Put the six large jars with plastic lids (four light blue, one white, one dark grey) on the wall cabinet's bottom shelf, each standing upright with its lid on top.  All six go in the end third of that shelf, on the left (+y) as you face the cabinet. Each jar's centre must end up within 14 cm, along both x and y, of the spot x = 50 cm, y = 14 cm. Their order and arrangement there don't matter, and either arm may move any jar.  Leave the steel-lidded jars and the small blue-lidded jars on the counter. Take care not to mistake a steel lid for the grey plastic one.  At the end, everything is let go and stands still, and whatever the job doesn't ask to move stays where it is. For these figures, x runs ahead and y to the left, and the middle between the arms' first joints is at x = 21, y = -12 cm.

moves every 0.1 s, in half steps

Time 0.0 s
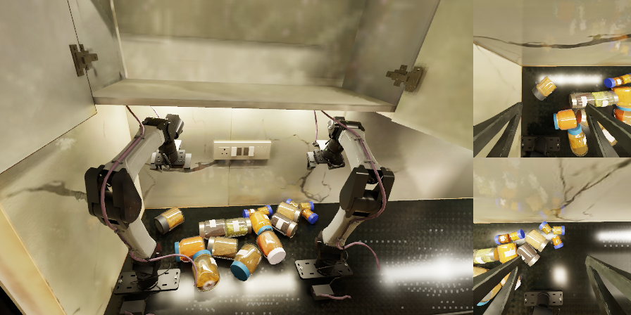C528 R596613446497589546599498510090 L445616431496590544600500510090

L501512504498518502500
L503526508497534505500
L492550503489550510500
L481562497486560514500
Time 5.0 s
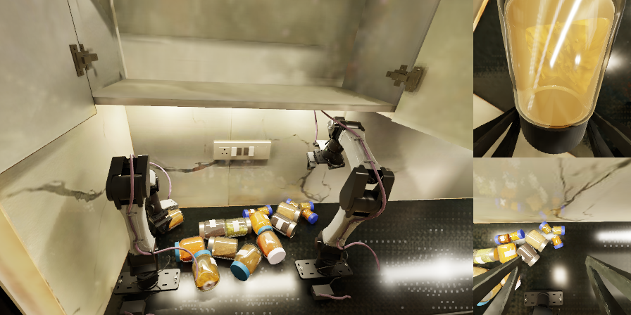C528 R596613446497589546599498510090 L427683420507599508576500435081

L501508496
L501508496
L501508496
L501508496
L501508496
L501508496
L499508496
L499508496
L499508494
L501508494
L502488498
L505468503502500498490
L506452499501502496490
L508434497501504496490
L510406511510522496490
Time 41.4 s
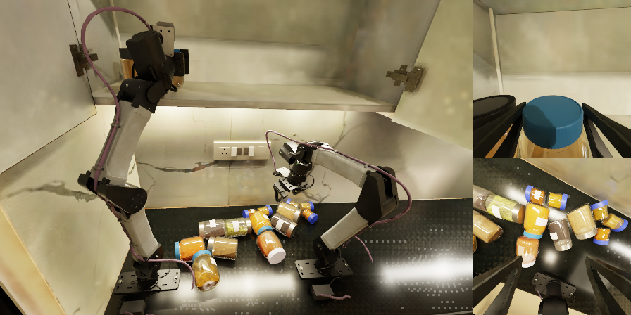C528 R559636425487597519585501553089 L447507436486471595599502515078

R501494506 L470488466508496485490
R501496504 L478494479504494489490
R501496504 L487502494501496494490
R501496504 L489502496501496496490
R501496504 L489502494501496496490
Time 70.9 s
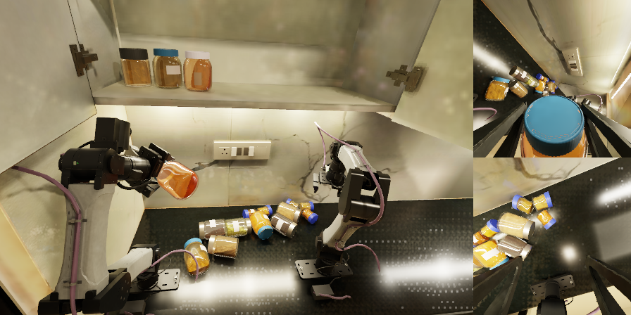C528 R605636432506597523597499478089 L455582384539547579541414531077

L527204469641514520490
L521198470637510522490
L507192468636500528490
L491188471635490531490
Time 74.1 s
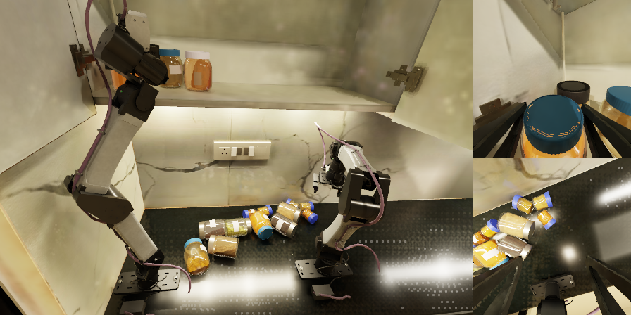C528 R605636432506597523597499478089 L424507412436485575575507566077

L486496490510496486490
L481494485510496486490
L484492486510496488490
L486492486509496490490
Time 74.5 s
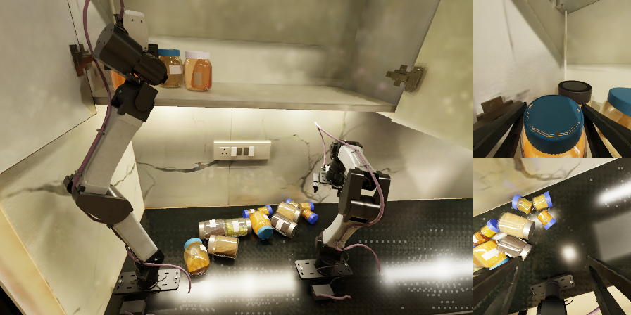C528 R605636432506597523597499478089 L423507411435485575575505566077

L486492488509496490490
L486492488509496492490
L486492488509498492490
L488492488509498492490
L488492490509498492490
L488492488507498493490
L488492490507498493490
L488492490509498492490
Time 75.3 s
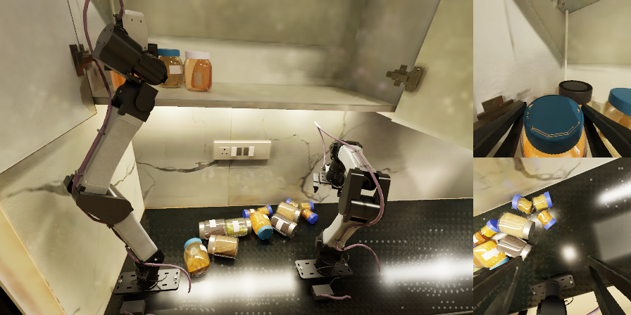C528 R605636432506597523597499478089 L423507411435486574575504566077

L486492490509496492490
L488492490509496492490
L493496495504498497514
L498498500498500502513
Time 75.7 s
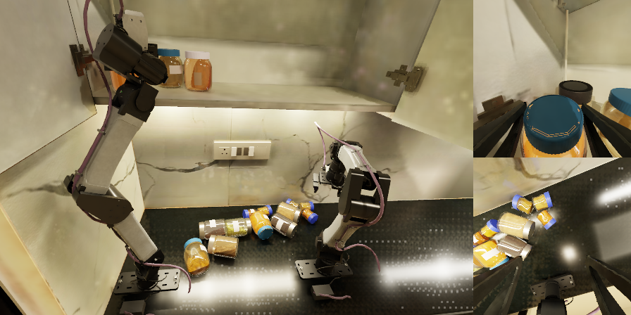C528 R605636432506597523597499478089 L423507411435486574575505566083

L501486496500502502512
L500468488506504497500
L498442476520508499500
L498424466529512501500
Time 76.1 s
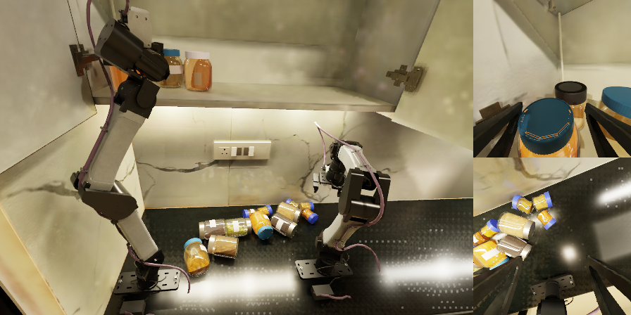C528 R605636432506597523597499478089 L426505412437485577576510564089

L513422466533516515500
L525420466536518524500
L556432469534530535500
L578438469532540537500
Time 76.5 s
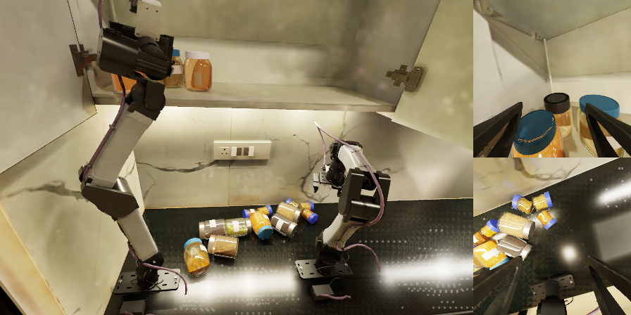C528 R605636432506597523597499478089 L438497412455471584584518551089

L613458473525552542500
L628474475517556544500
L640496475511558543500
L648514476505560544500
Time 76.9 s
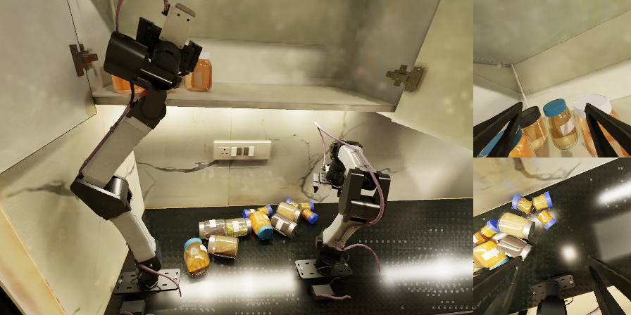C528 R605636432506597523597499478089 L462496409493462592589540524089

L655536471501560542500
L652548465496560539500
L651564455494560537500
L646572450492558536500
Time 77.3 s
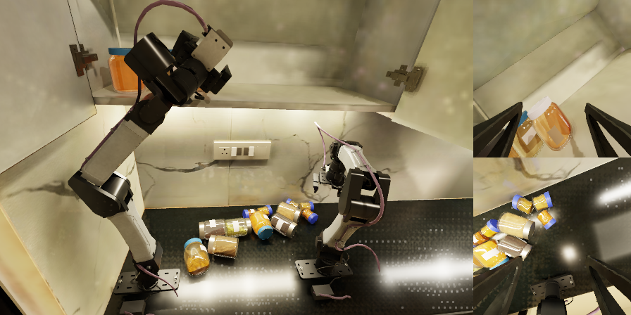C528 R605636432506597523597499478089 L489507404531470590576565495089

L651588443490556536500
L652596441488554538500
L642604436488552538500
L629606434486550537500
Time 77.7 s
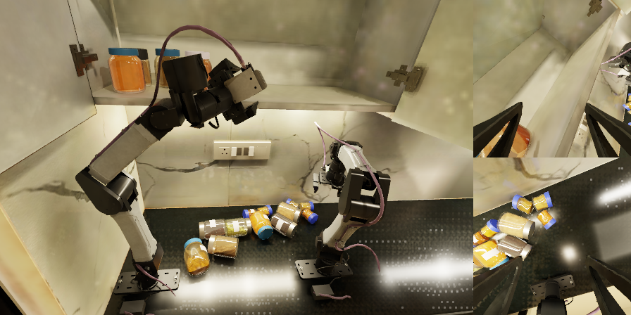C528 R605636432506597523597499478089 L513526394560490579549583473089

L613608433483548535500
L601606435481546533500
L595614446480544536500
L592620457480542540500
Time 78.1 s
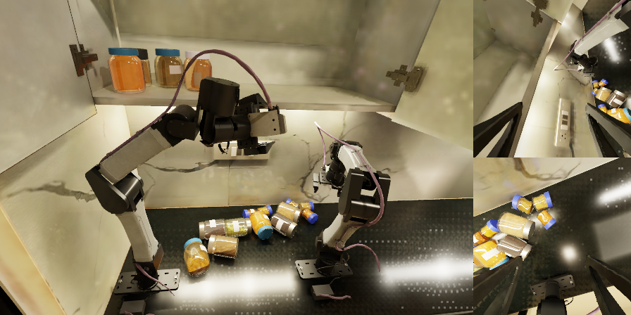C528 R605636432506597523597499478089 L529549385575516564516590459089

L586626468478540542500
L582628479477538542500
L572624492479536544500
L569620499481536544500
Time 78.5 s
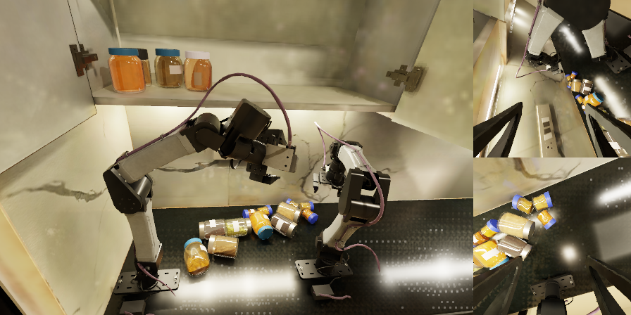C528 R605636432506597523597499478089 L539575382573549547478583449089

L562614510482538541500
L558606519482540539500
L551602528481542535500
L548602535483542533500
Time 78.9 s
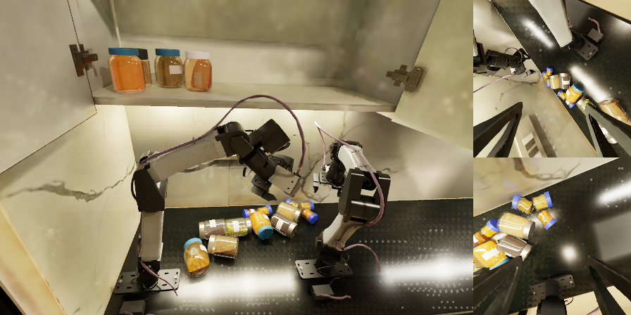C528 R605636432506597523597499478089 L543601387558576530445563445089

L541610540483544533500
L536614549483546533500
L528616558481546530500
L522616563482548527500
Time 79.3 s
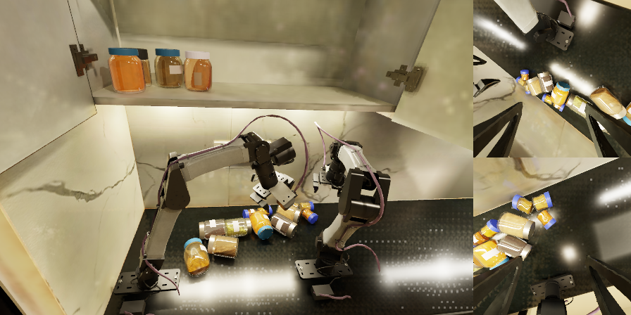C528 R605636432506597523597499478089 L543625395537593510422536449089

L513618567481548521500
L511618569481548517500
L508622572482542513500
L508626576483536509500
